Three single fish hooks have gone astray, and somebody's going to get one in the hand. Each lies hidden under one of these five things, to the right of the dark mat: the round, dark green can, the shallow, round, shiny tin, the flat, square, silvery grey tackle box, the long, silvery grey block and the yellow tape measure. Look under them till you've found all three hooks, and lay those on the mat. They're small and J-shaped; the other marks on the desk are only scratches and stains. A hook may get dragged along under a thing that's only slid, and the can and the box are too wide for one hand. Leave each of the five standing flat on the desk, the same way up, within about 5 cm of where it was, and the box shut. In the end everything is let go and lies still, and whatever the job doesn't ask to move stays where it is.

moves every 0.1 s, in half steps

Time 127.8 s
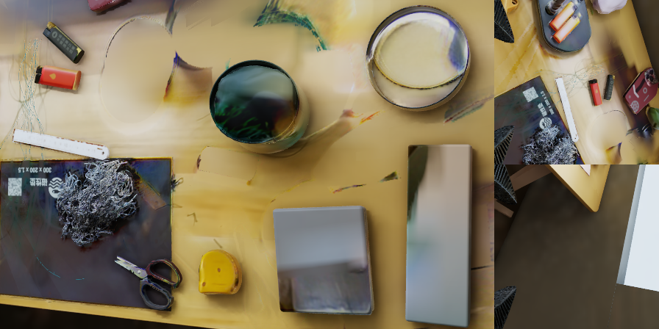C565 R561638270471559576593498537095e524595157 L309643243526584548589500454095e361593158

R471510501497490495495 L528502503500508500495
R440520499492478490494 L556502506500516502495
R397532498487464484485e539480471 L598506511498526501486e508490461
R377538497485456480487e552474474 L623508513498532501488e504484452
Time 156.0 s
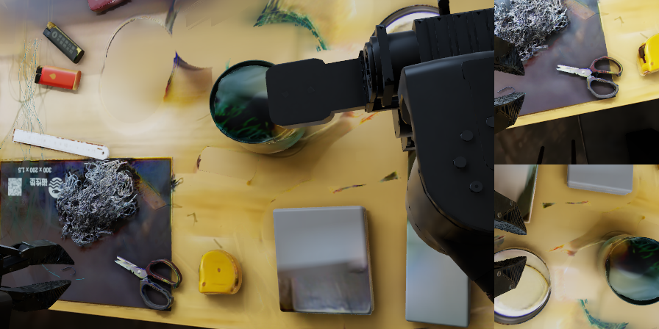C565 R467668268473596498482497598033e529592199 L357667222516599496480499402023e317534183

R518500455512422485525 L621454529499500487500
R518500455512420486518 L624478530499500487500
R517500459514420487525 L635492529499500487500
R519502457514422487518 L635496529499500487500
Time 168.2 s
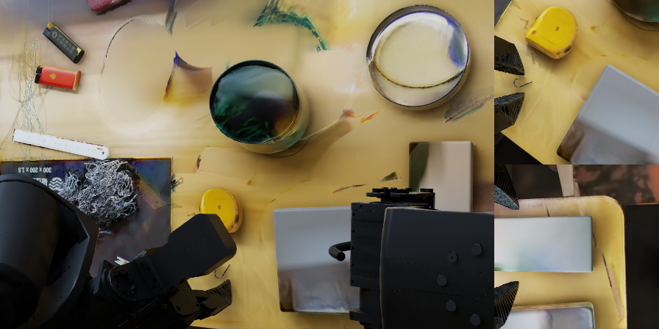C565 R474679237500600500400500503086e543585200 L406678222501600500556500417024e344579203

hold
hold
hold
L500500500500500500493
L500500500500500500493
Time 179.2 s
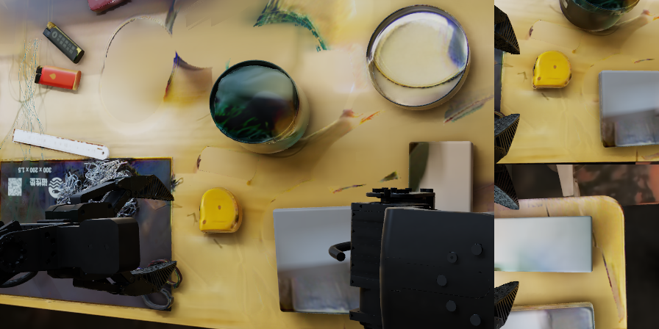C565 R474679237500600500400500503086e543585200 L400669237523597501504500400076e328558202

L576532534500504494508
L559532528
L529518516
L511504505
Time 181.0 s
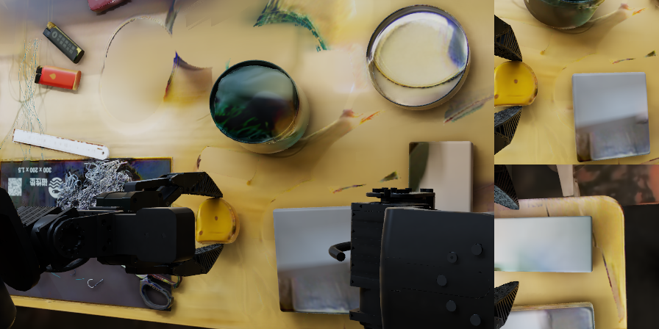C565 R474679237500600500400500503086e543585200 L409674238525597502501501400057e334567205

L501492391
L501516407
L501532449e499516471
L497522487500500500520e503512482
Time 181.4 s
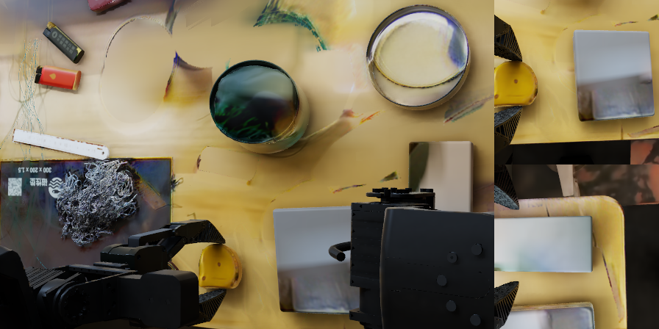C565 R474679237500600500400500503086e543585200 L409677224525597501501501400058e332567199

L500508492498500500520
L500500500498500500516
L499498504500500500507
L501498504
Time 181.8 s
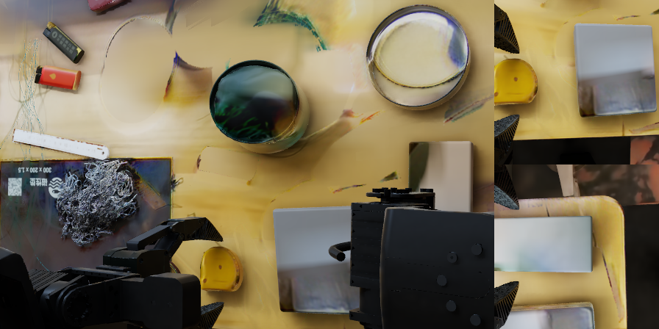C565 R474679237500600500400500503086e543585200 L409678223525597500501500400076e332568198

L501498504
hold
hold
hold
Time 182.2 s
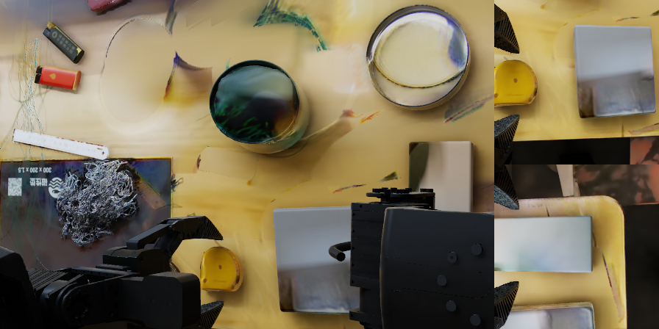C565 R474679237500600500400500503086e543586199 L409678224525597500501500400076e332568198

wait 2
R491478496495520505500 L504492501500500498500
R482456491491538510500 L508486502501500496500
R478452490486558515500 L512476503500498492500
R477458486481572518500 L514468503501498488500
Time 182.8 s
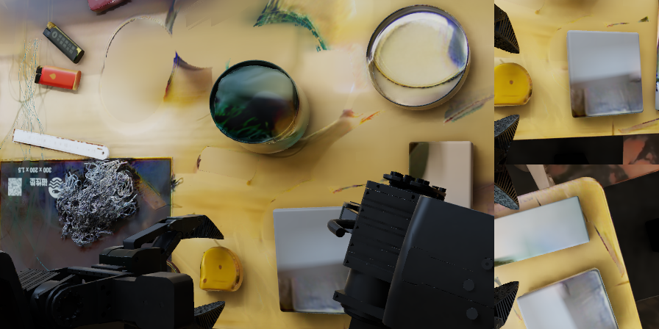C565 R470671236491599494407494536086e544586194 L411674225529596501501501400076e331566197

R479474484481578518500 L519468505501496480487
R480486482480578520500 L524472504499496471487
R476496479480578520500 L519480505500496469475
R476502481480578520500 L517488506502494469481
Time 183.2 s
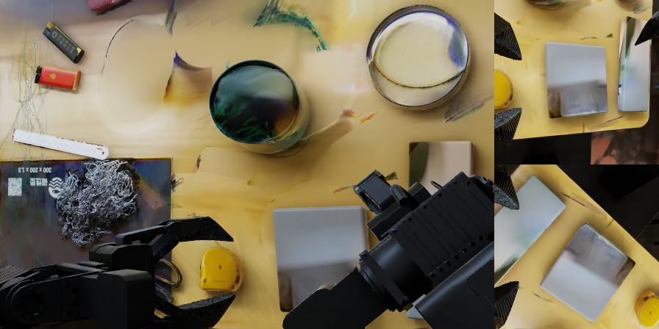C565 R467668235473596492442491581086e543590180 L418668226549587503503501400057e326560194

R467508477478574521500 L521498505500494475471
R463510476480572520500e444524411 L523506506499496481479
R453516474483560516500e434524419 L525506506499498487478
R447522466486550515500 L520508503500498492487
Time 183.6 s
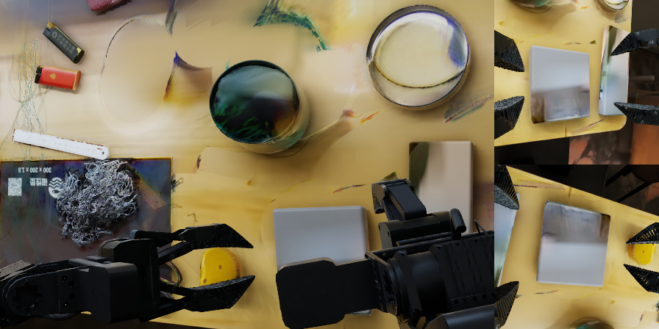C565 R460671231459591497487497599086e534594166 L423668228560580504506501400030e326561192

R466514479492526508500 L512504501500500494492
R486504488495508503500 L503504497
hold
hold
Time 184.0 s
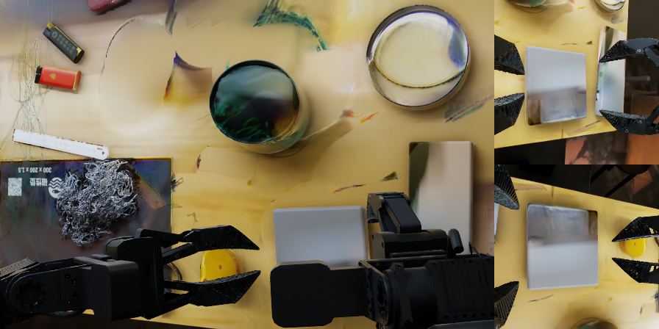C565 R457672229456590497494500600086e530595162 L424668228561579504506501400025e327562192

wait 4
R497510503 L502512499
R493522502 L505522497
R493526502 L503528497
R494526500 L501530496
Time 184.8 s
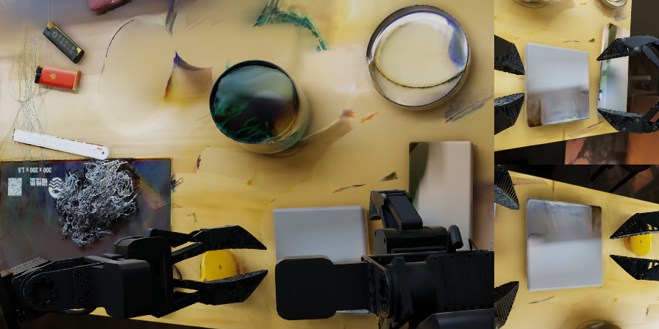C565 R457676229457590497495500600086e528595162 L425672228561579504506501400025e328564193

R498526501 L499530498
R496526499 L499528498
R486514498 L509518498
R476504498 L519506499
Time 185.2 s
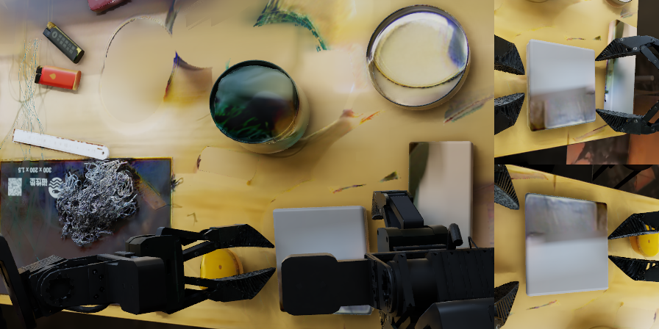C565 R455680229457590497495501600086e527596163 L426676228561579504506501400025e330567193

R473496499 L521498499
R477494500 L520494501
R482468499 L514468502
R484444498 L515440500
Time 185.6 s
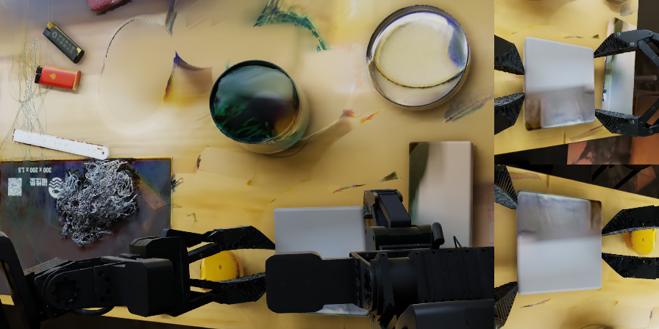C565 R454677229458591497495501600087e526596164 L427674228559580504506500400024e331568194

R503434513503500503500e526492505 L532428519500502498500
R523438522501502502500e534490511 L556430533501506496500
R556460545501506502500 L587450562503510495500e541542535
R575482563501510502500 L606472579503512495500e568564550
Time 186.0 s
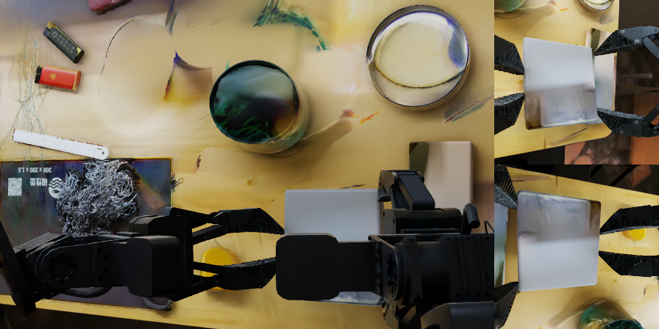C565 R463668236458591500500500600087e532594166 L435666235558581501502499400024e334569199

R588494568501512502500 L618480586502512492500
R586496568501510502500 L616482586501514494500
R573510560501508502500 L604496576503512495500
R559522550501508502500 L589512564503512495500
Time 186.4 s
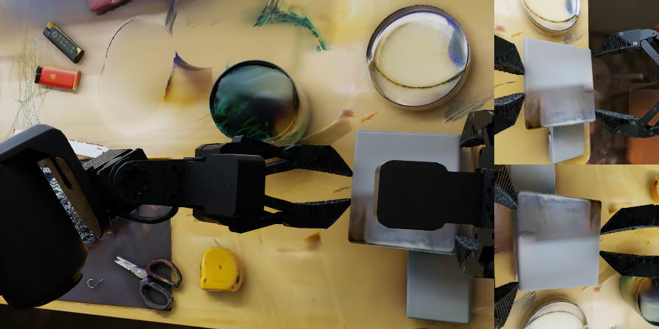C565 R481670249458591504508500600087e538592170 L454667251559581496494499400024e350579211

R525528523 L556520533501508494500
R499526506 L530520512e529520499
R483514496 L513510497e513514491
R483504496 L512500493
